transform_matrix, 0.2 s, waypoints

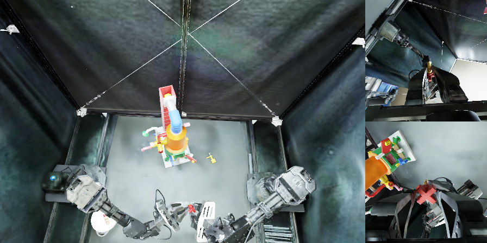R -117 -67 255, 50 39 -77, -86 16 -48, 31. L -104 -52 229, 53 -82 22, 55 52 65, 12. Camera -207 7 1226, 44 -2 -90, 4 -100 4
right matrix: 0.062 -0.864 0.500 -0.117 -0.906 0.161 0.391 -0.067 -0.418 -0.477 -0.773 0.255; gripper: 0.031
left matrix: 0.650 0.549 0.525 -0.104 0.223 0.523 -0.823 -0.052 -0.727 0.652 0.218 0.229; gripper: 0.012

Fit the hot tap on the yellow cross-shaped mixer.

right matrix: 0.063 -0.866 0.496 -0.118 -0.905 0.160 0.394 -0.067 -0.421 -0.474 -0.773 0.255; gripper: 0.022
left matrix: 0.655 0.542 0.526 -0.104 0.222 0.527 -0.820 -0.052 -0.722 0.654 0.225 0.229; gripper: 0.000
